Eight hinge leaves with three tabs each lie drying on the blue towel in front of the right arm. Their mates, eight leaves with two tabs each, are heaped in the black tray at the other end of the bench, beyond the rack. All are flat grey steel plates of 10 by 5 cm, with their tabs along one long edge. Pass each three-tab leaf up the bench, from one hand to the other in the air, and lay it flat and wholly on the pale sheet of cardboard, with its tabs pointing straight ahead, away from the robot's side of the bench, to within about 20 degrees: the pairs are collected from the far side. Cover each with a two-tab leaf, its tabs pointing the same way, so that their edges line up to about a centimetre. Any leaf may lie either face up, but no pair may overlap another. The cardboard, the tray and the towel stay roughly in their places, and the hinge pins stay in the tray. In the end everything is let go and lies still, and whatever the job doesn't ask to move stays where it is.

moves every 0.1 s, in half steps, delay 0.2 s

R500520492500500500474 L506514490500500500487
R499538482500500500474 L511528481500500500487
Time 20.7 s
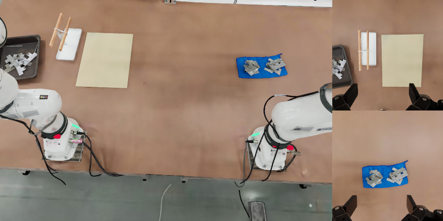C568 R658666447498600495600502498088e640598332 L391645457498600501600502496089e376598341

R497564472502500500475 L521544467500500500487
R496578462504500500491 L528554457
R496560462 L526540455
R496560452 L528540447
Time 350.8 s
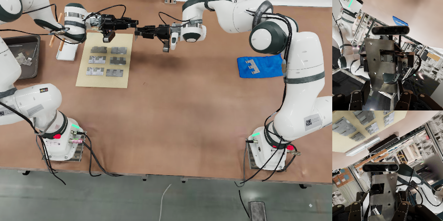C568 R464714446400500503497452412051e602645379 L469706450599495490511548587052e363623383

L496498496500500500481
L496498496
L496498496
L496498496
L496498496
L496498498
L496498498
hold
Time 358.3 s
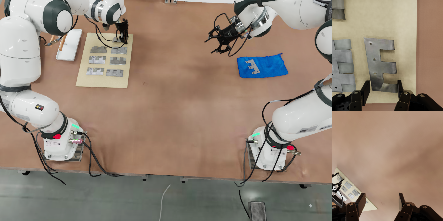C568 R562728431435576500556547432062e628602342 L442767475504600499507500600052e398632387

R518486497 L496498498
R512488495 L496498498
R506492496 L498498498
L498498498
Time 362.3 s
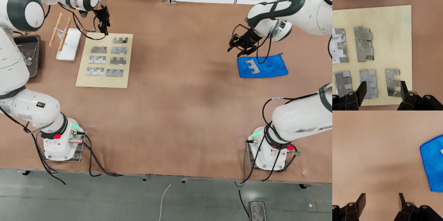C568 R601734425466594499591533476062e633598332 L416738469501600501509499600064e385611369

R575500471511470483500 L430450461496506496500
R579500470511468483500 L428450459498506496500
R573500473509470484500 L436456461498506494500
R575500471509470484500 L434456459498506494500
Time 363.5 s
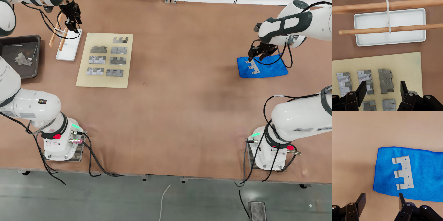C568 R631739419492600499598508518062e636597328 L381725458499600500513500599064e375602353

R545496478504480490500 L434478463498506492500
R543494478504482490500 L430480463500506492500
R537494478502484492500 L438482467500506492500
R525492481502488496500 L434482465500506492500
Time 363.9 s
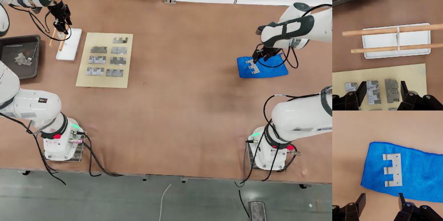C568 R638740417499600499596502528062e637597327 L368723453499600500514500599064e372600348

R515492485502492498500 L432484467500506494500
R509490488 L439486471500506494500
R507490488 L433486469500506494500
R507490488 L429488469502506494500
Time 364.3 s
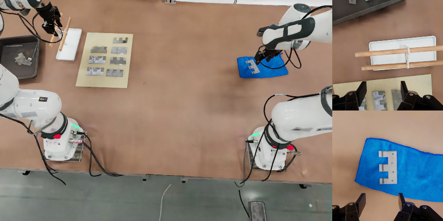C568 R639741417500600499595500530062e637597327 L356722449499600499515501599064e370599345

R507490488 L435488471502506494500
R507490488 L431490471502506496500
R507490488 L427492473502506496500
R506492490 L433492477502508496500
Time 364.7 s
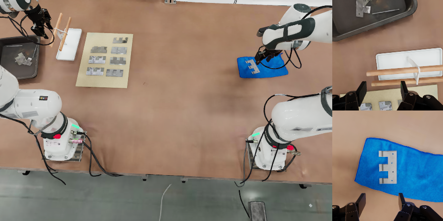C568 R640740417500600499595500531062e637597326 L345723445499600499516501599064e368599344

R504496494 L427496477504508496500
L425500475504508496500
L431502479504506498500
L429510481504506498500
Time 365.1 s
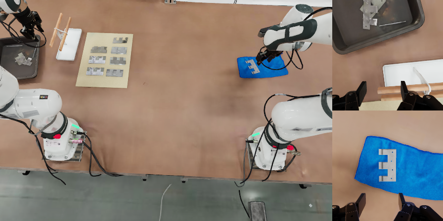C568 R640739415500600500595500532062e637596324 L332723440500600498517502598064e366599343

L427516483504506498500
L431518487504508498500
L427530487502506498500
L425542489502506498500
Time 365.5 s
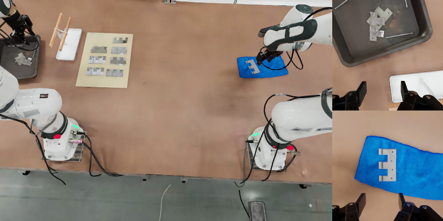C568 R641739415500600500595500532062e637596324 L322725436499600499518501598064e365599343

L438540497502506498500
L442548501502506496500
L450548504502506496500
L458544510504504496500
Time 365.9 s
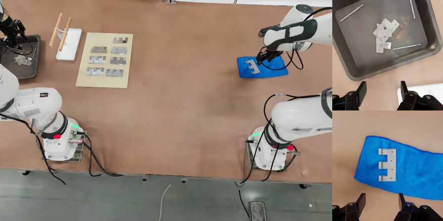C568 R641739415500600500595500532062e637596324 L312730432498600498520502598064e363600345

L462540512504502496500
L467534514504502494500
L471530513504502494500
L471526517504504494500
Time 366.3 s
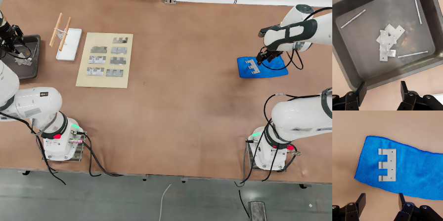C568 R641739415500600500595500532062e637596324 L306736430498600498521502598064e361601349

L477518521504502496500
L479514523504502496500
L481514523504502496500
L479514523506502496500
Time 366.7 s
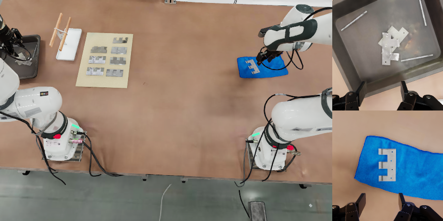C568 R641739415500600500595500532062e637596324 L304739429498600498521503598064e360602351

L475516521506502496500
L475518521504502496500
L479514521504502496500
L483510525504502496500
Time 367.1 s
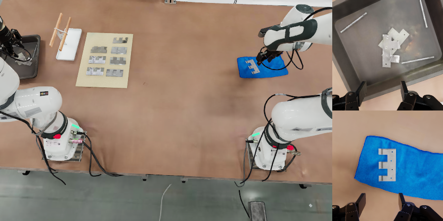C568 R641739415500600500595500532062e637596324 L302740428498600498522502598064e359603352

L487506527504502496500
L489504527504502496500
L489504527504502494500
L489504525504502494500
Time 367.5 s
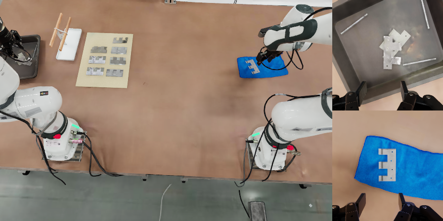C568 R641739415500600500595500532062e637596324 L302741428498600498522502597064e359603353

L489506525504502494500
L489506525504500496500
L491506524504500496500
L491504524504500496500
L491504524504500496500
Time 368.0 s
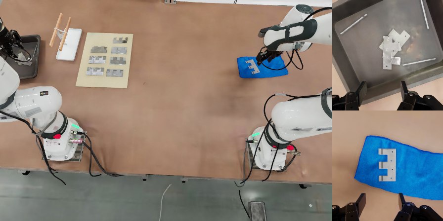C568 R641740415500600500595500532062e637596324 L302741428498600498522502597064e359603353

L491504524504500496500
L491504524504500496500
L491504524504500496500
L491504520
L493506514
L496504508
L500502504
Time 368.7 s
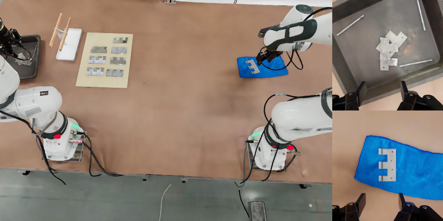C568 R641740415500600500595500532062e637597324 L300741431499600500522501598064e359604355

hold
hold
L502498502
hold
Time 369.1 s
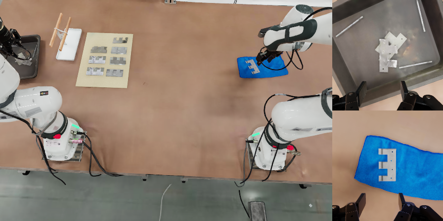C568 R641740415500600500595500532062e637597324 L300742431499600500522501598064e358604356

hold
hold
hold
R497508516 L496514506500502500500
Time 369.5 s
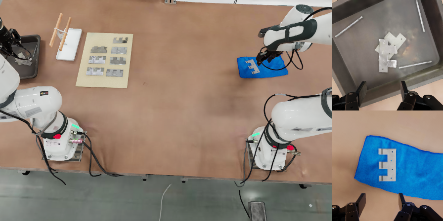C568 R641740415500600500595500532062e637597325 L300741431499600500522500597064e358604356

R495520532 L488528509500502504500
R492538550 L481550513500504506500
R489556565 L475568515498504510500
R487574563496500502500 L477580515498506510500
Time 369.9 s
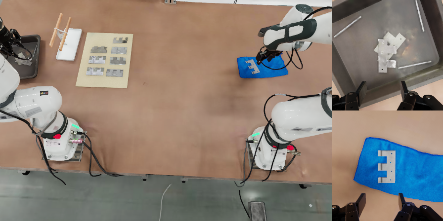C568 R641741419500600501595499532062e637598330 L299745432498600500524500597063e357606359

R487586557 L479584513499506512500
R488568539 L484560511500504508500
R487564527 L488552507
R487556517 L490542506
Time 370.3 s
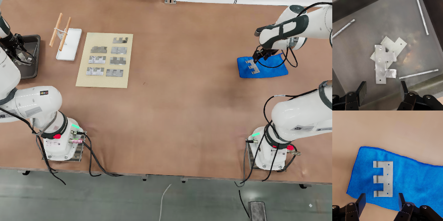C568 R640751426500600500595500532062e638601341 L297755433494600499526502597063e356610365

R488542511 L490530504
R488538507 L492528504
R488534505 L492526504
R488530503 L494524504
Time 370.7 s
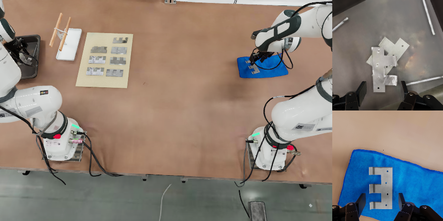C568 R640758427500600499595501532062e638604349 L296761433494600499526502597063e354613370

R488522503 L496518504
R488518503 L496514504
R488518503 L496514504
R488516503 L496512504
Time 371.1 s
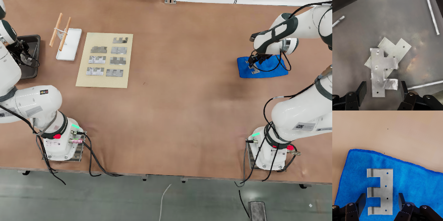C568 R640763428499600499595501532062e639606353 L296765433494600499526502597063e353615372

R488518501 L496514504
R488518501 L496514504
R488516501 L496512504
R488514503 L496510504
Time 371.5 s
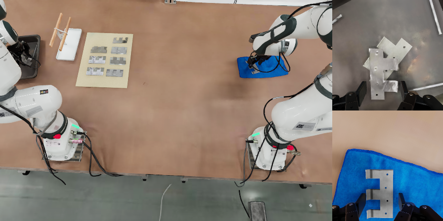C568 R640764428499600499595501532062e639607355 L296766433494600499526502597063e353616373

R488508503 L496506504
R488504503 L496502504
R490502500 L496500504
R490502500 L496498502
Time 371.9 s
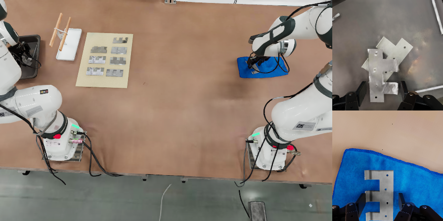C568 R640766428499600499595501532062e639608356 L295768433494600499526502597063e352617374

R490502500
R490502500
R490502500
R490502500
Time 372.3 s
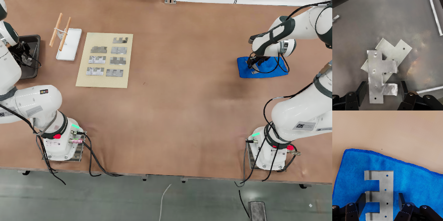C568 R640766428499600499595501532062e639608356 L295767434493600500526502597063e352617374

R490502500
R492500500
R494500500
hold
hold
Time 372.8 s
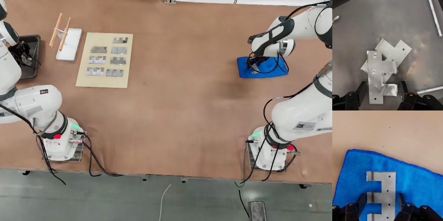C568 R639766428499600499594501533062e638608356 L295767434493600500526502597063e352617374

hold
hold
R500500500500502500469 L502502498500500500469
R500500500500502500469 L502500498500500500469
R500500500500502500470 L502500498500500500470
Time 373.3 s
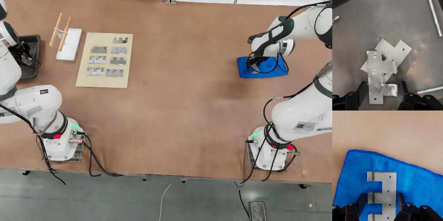C568 R639766428499600499595501532061e638608356 L295767434493600500526502597063e352617374

R500500500500502500481 L506504498498500500481
R500500500500502500481 L506504498498500500481
R500500500500500500481 L506502498498500500481
L506504498
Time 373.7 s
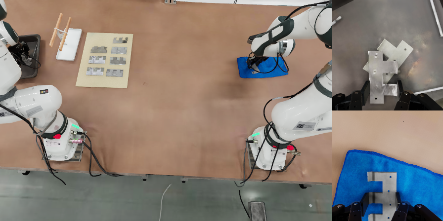C568 R639766428499600499595501532051e638608356 L294767434493600500526502597051e352617374

L506502498
L506502498
L506504498
R500488500 L506492498
R500478500 L506480498
R500460498 L506462498
R500442496 L506444498
R496422492 L512422497
R491406488 L518404495
R485400487 L526400491
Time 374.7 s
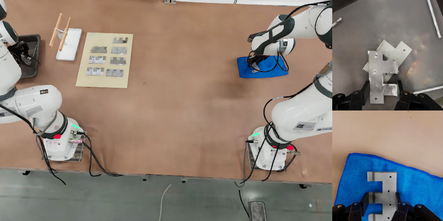C568 R638762430499600500595501532051e638606353 L294763435493600501526501597051e353615371

R479402483 L529402485
R483426481 L525426479
R489452478 L521452475
R497474478 L515472473
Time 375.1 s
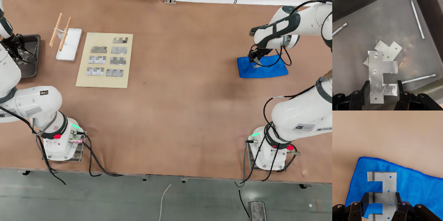C568 R636751431499600500595501533051e637603347 L296753437494600502527500596051e356611367

R501486476 L511482473494498502490
R501490476 L507482476494498502490
R501488476 L507480480494500504490
R501488476 L505480482494500504490
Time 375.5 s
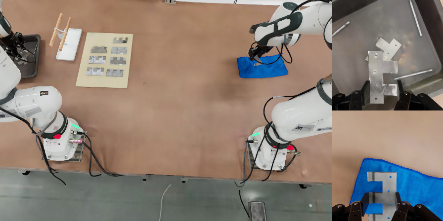C568 R636750431499600500594500533051e637602344 L297752436494600502526500596051e357610365

R501488478 L505480482496500504490
R501488478 L505480482
R501488478 L505480482
R501488478 L505478482
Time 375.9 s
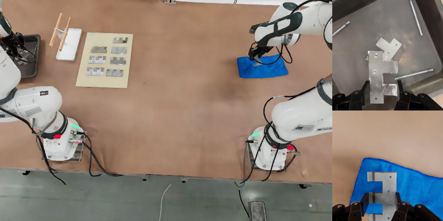C568 R636750431499600500594501533051e637602344 L297752436494600502527500596051e357609365

R501488478 L505478484
R501486480 L505480486
R501486484 L505482486
R502488490 L505484486
R502490494 L503486488
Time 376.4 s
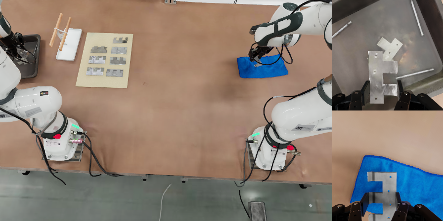C568 R636749429499600499595501532051e637602343 L297751435494600502527500596051e357609364

R502494496 L503486488
R500496496 L503486488
R500496496 L503486488
R500496498 L504486490
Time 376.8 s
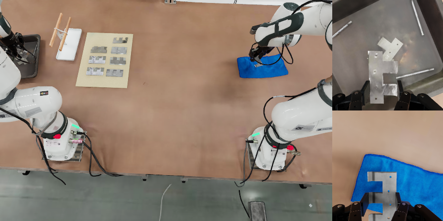C568 R636749428499600499595501532051e637601342 L297751435494600502527500596051e357609364

R500496498 L504484490
R500494498 L506486490
R500494498 L506488490
R500494498 L504490490
R500494498 L504490492
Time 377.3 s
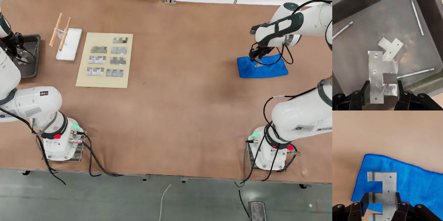C568 R636749428499600499595501532051e637601342 L297751435493600501527501596051e357609364

R500494498 L504490492
R500496498 L504490492
L504490492
L502490492
L502490494
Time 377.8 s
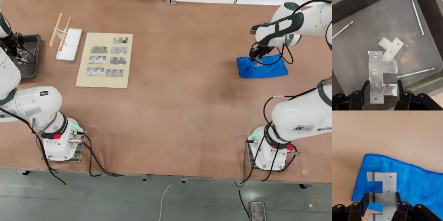C568 R636748428499600499595501532051e637601342 L298751435493600501527501596051e357608363

L504490494
L504492494
L504492494
L504494494
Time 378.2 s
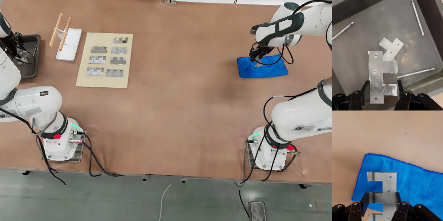C568 R636748428499600499595501532051e637601342 L297750434492600501527501596051e357608363

L502494494
L502494494
L502494494
L504494494
L504494494
L504494496
L504494496
L502494496
L502496496
R486486501500512508490 L518472499498498498490
R470470501501522514490 L534450504
R460458502499528518490 L551428512498496498490
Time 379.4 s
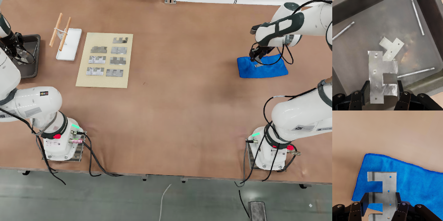C568 R635748428498600499595502530051e637601341 L298750434492600501526501596051e358607361

R454450502499530520490 L559414513
R458454502499526518490 L552422510500496498490
R456456504497528518490 L554428508
R454462506495530518490 L558434507500496498490
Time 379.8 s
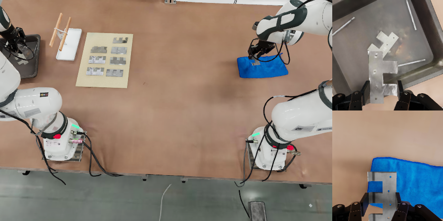C568 R629742428488599500598512516051e636599337 L305740437493600500525502597051e361604356

R456468506495528516490 L554444508
R452470510493528516490 L565448513500496500490
R447470514493530518490 L571450517500496500490
R451472516493528516490 L569456515
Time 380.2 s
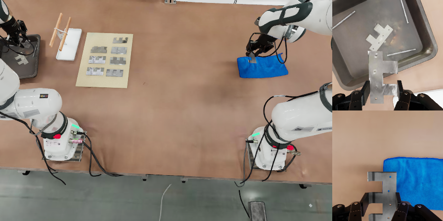C568 R622737427477597500597523500051e636598333 L315730439494600500522501597051e364601349

R449474518491530516490 L575460519498496498490
R447474518489530519490 L579464519
R449478518491528516490 L571470519
R447478518489528519490 L575474523500496500490
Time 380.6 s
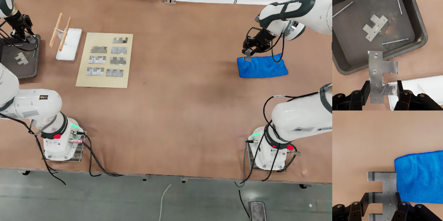C568 R614733428468595500594532484051e635598332 L326725442495600500520501598051e366600345

R445480518489530519490 L579476524
R449482518489528517490 L573480523
R447484520487528517490 L577482525498496500490
R443484521485528519490 L581484526
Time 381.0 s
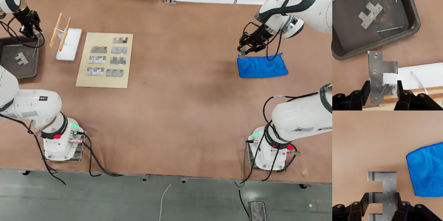C568 R606730429459591501587539470051e635598332 L338722445496600501519500598051e367599343

R447486520487526519490 L573486527
R445490522485526519490 L577488531498496500490
R443492525483528519490 L580488534
R449496524483526517490 L574490535
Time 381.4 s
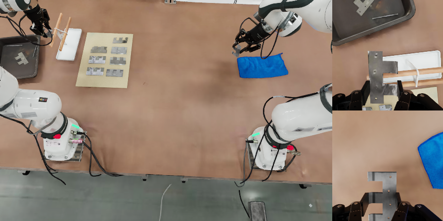C568 R599727429451587501579545458051e634598332 L349722448496600500517501599051e369599343

R445500526481526517490 L578494537498496500490
R441502529479526519490 L582498540
R445506530481524517490 L576502539498496498490
R443510533479524519490 L580508542
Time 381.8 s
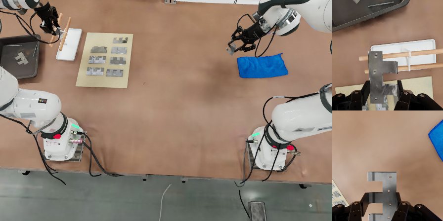C568 R590724429442581502566549443051e634598333 L362720450496600501515500599051e371599344

R441510533477526519490 L584516546498494498490
R447510532479522517490 L580520546496494498490
R445510532477522519490 L586524550496494496490
R441508533475524519490 L590528552496494496490
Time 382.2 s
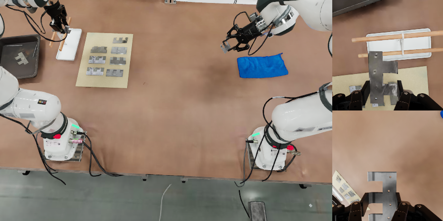C568 R583723431435576502556549433051e633599335 L372720453496600501514499599051e373599345

R445510532477522519490 L584528550496494496490
R443510533475522519490 L590532550496494494490
R439510531473522519490 L594536552496494494490
R445510530475520517490 L588536548498494494490
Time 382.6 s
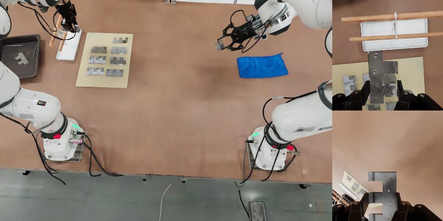C568 R574721432427568502541547422051e633600338 L385723457495600501512499599051e376601350

R443510531475520517490 L592540550498494494490
R441510533473520519490 L596544552498494492490
R445510530473518519490 L590544552498494492490
R443512531471518519490 L594550552498494492490
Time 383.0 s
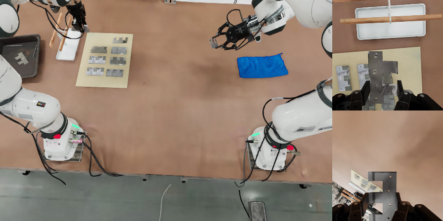C568 R567720433422562502531542415051e632601341 L394726459495600501510500599051e379603355

R441512533471518519490 L596556554498494492490
R445514530473518517490 L590554550498494492490
R441512531471516519490 L594560550498494490490
R439512531469516521490 L596564550498492490490
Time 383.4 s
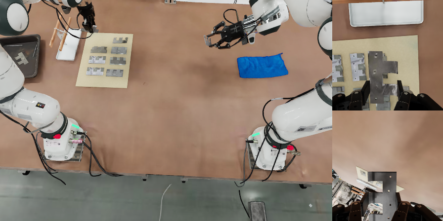C568 R559719434416554502519534408051e631603345 L405730463495600500509500600051e383606361

R443512531471516519490 L590560546500492490490
R443514533469516519490 L592566546498492490490
R439514531467514519490 L594570546498494490490
R443512531469512519490 L586566544498494492490
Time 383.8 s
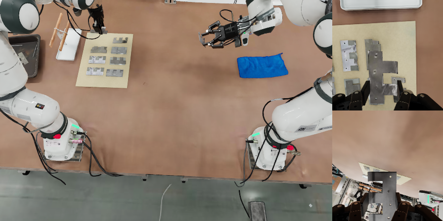C568 R551717436411546503509523403051e630604349 L415737466496600501507500600051e387610367

R437512531467512521490 L588572544498494492490
R433512533463514524490 L590578544498492490490
R445516530469512517490 L576566539498494490490
R439516531465512520490 L570572537498494490490
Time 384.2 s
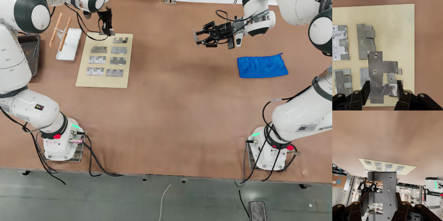C568 R542715437407536502501510400051e629607353 L425744470496600501506500600051e391616373

R433512533461512524490 L566578535498492492490
R423508533457512528490 L557582531498494492490
R417510534455510528490 L551588528498494492490
R415514534453508528490 L539580524498496492490
